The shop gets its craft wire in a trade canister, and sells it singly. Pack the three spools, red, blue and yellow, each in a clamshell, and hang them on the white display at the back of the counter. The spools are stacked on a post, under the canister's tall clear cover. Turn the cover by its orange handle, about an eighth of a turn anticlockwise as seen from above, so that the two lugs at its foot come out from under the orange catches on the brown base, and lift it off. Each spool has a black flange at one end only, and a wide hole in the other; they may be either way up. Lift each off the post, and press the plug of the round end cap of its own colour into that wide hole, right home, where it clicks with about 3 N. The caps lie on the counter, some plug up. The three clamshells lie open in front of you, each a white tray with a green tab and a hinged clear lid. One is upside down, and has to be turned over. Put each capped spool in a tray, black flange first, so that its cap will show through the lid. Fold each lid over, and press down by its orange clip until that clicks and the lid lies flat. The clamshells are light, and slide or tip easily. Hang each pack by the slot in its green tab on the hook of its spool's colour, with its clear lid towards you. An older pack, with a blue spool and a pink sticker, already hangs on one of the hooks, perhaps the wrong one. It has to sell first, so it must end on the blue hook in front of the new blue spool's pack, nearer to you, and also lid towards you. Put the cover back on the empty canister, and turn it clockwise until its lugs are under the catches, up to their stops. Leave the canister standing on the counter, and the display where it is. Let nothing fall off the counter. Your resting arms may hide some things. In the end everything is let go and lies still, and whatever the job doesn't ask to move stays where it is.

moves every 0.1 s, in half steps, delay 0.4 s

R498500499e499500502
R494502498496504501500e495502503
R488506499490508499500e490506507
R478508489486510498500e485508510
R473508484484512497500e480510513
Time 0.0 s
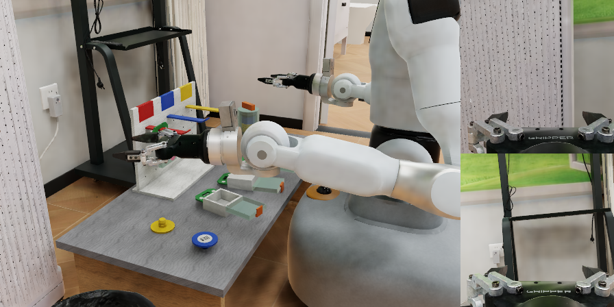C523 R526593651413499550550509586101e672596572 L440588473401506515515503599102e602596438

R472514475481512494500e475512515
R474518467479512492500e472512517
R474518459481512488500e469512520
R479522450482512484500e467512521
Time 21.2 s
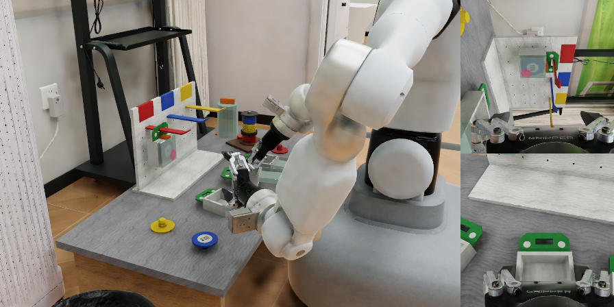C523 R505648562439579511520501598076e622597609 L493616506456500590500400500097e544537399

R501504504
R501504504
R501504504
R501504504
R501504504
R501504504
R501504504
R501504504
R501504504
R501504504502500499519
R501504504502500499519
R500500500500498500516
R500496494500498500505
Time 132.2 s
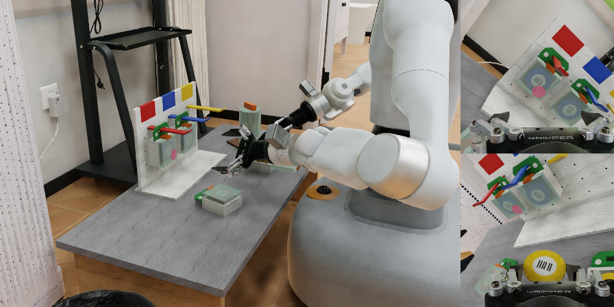C523 R518628574416546472502554584059e656566640 L487617536420524555529435570098e569574408

R517516541544480505490 L461514520469494535500e503542555
R516514530535482502490 L459514517466492536500e502540557
R512512522527486502490 L460516515469492535500
R504506514514494502490 L467514513475494528500
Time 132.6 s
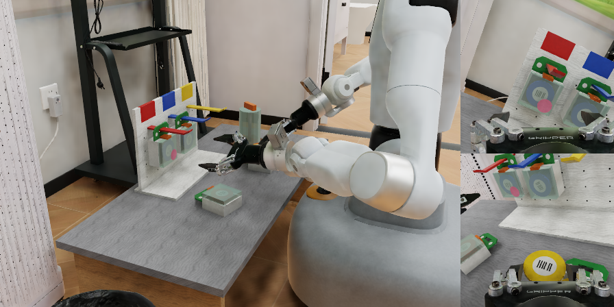C523 R522632583419553476487523596059e655560644 L480618540412513546539462584098e569584419

R503504505 L474512511479494521500
L486506506489498509500
L493502502
L496498499
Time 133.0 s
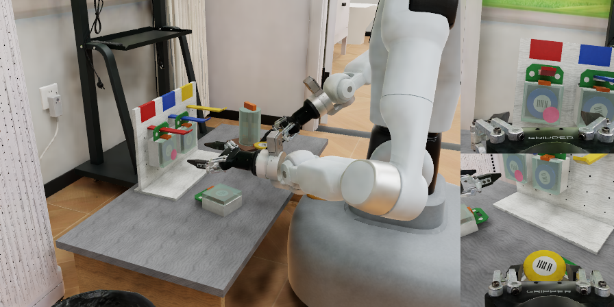C523 R524634588420556479475501597059e655555647 L473620544409500541541492591098e569591429

L496498499
L496498499
hold
hold
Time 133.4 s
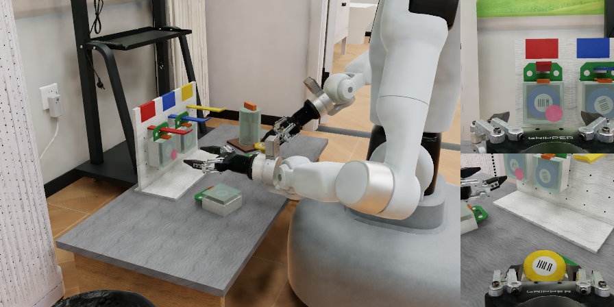C523 R524634588420556480475500597059e655555647 L471621545408497540540501592098e567593433

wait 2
R500512500 L478494510
R500524500501500498490 L457490519
R501530496 L438484526
R501526496 L439488524
R501520496 L448488520
R503514497 L469494512
R502516494 L476498510e498508520
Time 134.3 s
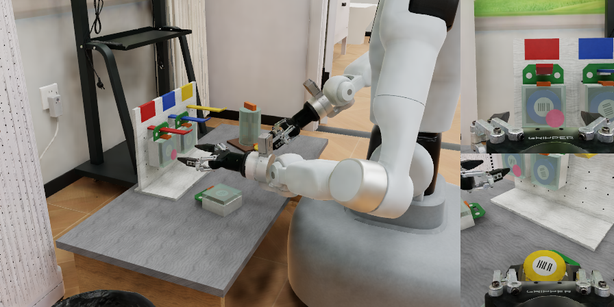C523 R524637589420557480476499597059e655556646 L465620547409497540540501592098e565593435

R501520496 L476500512e498508520
R501520496 L474498509
R503518497 L481498507
R503512497 L486500506
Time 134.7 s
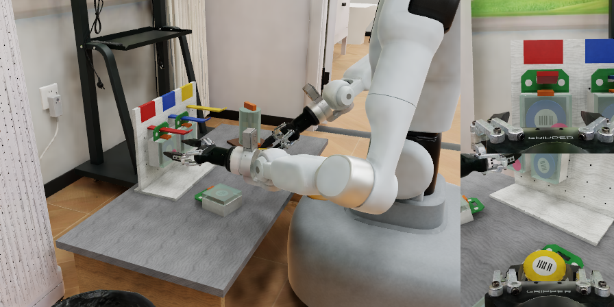C523 R524640589420557480476499597059e654558646 L456618551409496540540501592098e560594440

R503506497 L486500506
R505506497 L485500508
R505506497 L485500508
R505506497 L486500506
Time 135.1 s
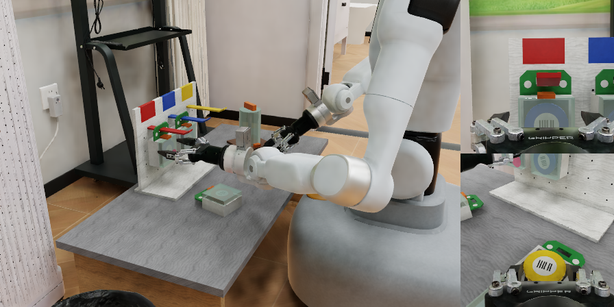C523 R524643589420556480476499597059e654560645 L452618552408496540540501592098e559594442

R505506497 L489500503
R505506497 L495500503
R505506497
R505506497
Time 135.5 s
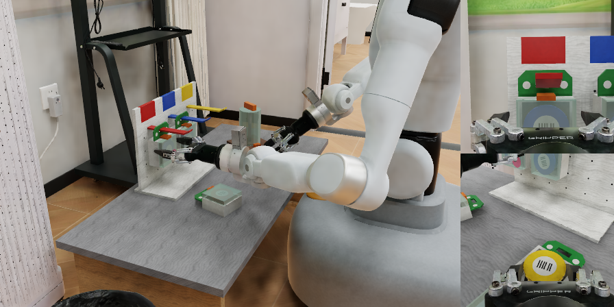C523 R524643589420556480476499597059e654560645 L449618554408496540540501592098e558595444

R504506499
R504506499
R504506499
R504506499
R504506499
R504506499
R504506499
R504506499
R504506499
R504506499
R504506499501500498514 L500500500502500501464
R504506499501500498511 L500500500502500501464
R502504499501500498508 L500500500500500500473
R494492498 L500500500500500500488
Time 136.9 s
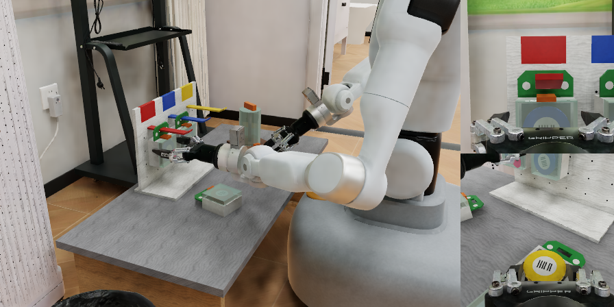C523 R524643589420556480476499597059e654560645 L448618554408497540540501592098e558595445

R496492501 L500500500500500500488
R496494501 L500500500500500500487
R496494501
R505476504 L512498495
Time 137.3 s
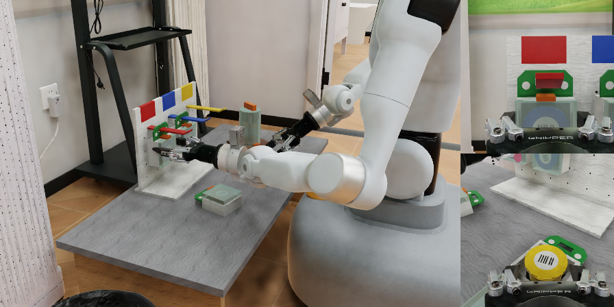C523 R525645588421558480475500597069e654560645 L448618554408496540540500592076e558595445

R515458505 L522496490499500498490
R548442500498500506500 L541496483496500493490
R574432490497502510500 L552496480495502488490
R605458477497504516500 L559496478496502486490
R619480464496504522500 L557496477496500486490
R622542467492506521500 L554496480497500489490
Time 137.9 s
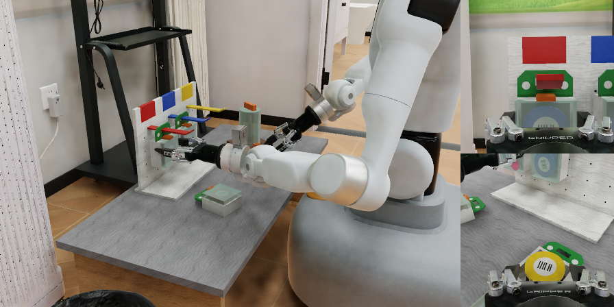C523 R527638589420556480476500597069e656555646 L451618553408498539539501592076e559594443

R604576479491508522500 L549496481497500489490
R576590491494508515500 L529498488498500493490
R549576496495504509500 L511496497e514500494
R521540500498502506500 Le511502499
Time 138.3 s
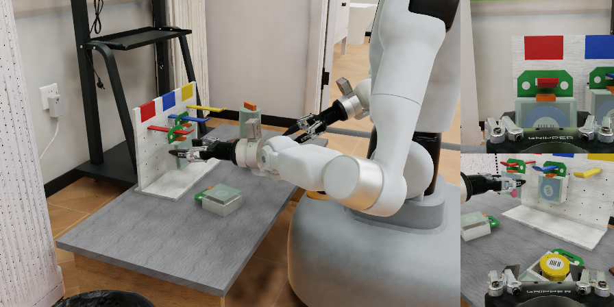C523 R544629585411541482480498598069e665544647 L462618548409508539540501592076e563592435

R510522501
R502504499
hold
hold
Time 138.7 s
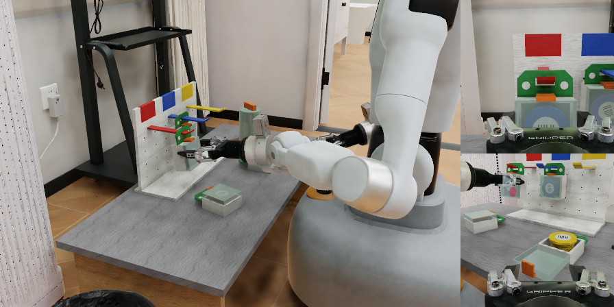C523 R556641583406529484484500599069e668552642 L466618546409513539540500592076e566591431

hold
hold
hold
hold
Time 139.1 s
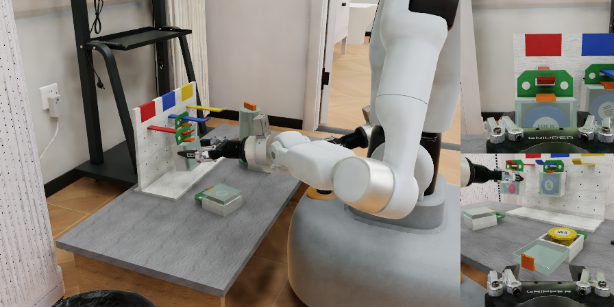C523 R557642584406529485484500599069e668554642 L466618546409513539540500592076e566592432

hold
hold
R498514499500500500460 L507498498
R494528498500500500460 L512498493
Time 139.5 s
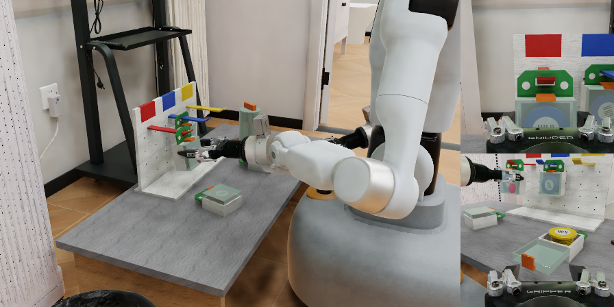C523 R557642583406529485484500599069e668554642 L466618546409513539540500592076e567592431

R490536497500500500460 L515496492
R488536499500500500460 L513494491
R484528499500500500471 L514492494
R480522498500500500486 L515492492
R473512498 L514490494
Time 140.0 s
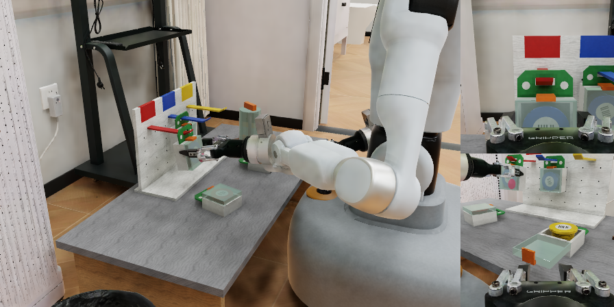C523 R556646583406529485484500599034e668557640 L468617546409513539540500592076e567592431

R471506498e502518486 L515492492
R479496500e507510490 L524494488
R491490503 L534496483
R495470503 L538500490
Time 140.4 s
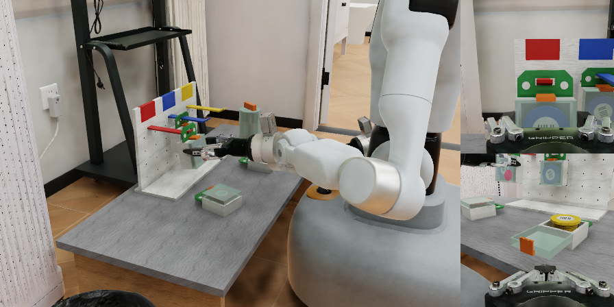C523 R553651582406529484484500599000e667562638 L471616545409513539540500592076e569591429

R495450503 L537502501
R484432504 L531502522
R478426504 L527504537
R476434503 L518502537
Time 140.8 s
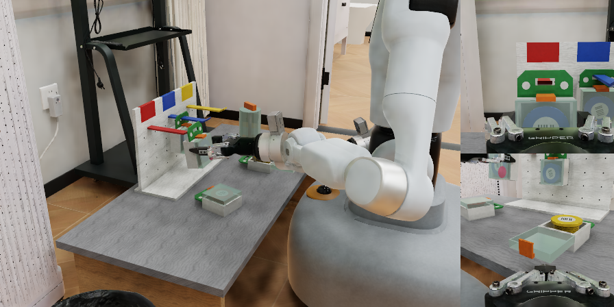C523 R551651582406530484484500599000e668563637 L476614542409512539539500592076e571590427

R462444508 L520502545
R449448512 L524504559e520530554
R449448512 L526504560e520528552
R442462514 L523506550
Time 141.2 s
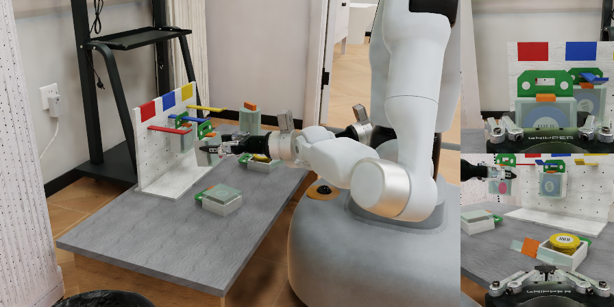C523 R549639582406530484484500599000e668556641 L482614547409513539540500592076e573592429

R432476518 L521506550
R436478519 L517504547
R436490521 L506504535
R431502521e481540486 L496504526
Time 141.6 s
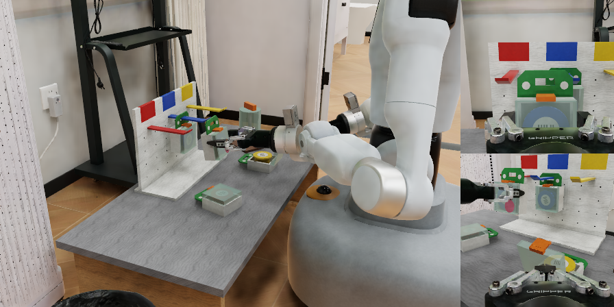C523 R540631584406530484484500599000e666554643 L486614557409513539540500592076e576597438

R437500523e483536487 L494502521
R445506523 L485500516
R452514521 L480500513
R465512519 L483500508
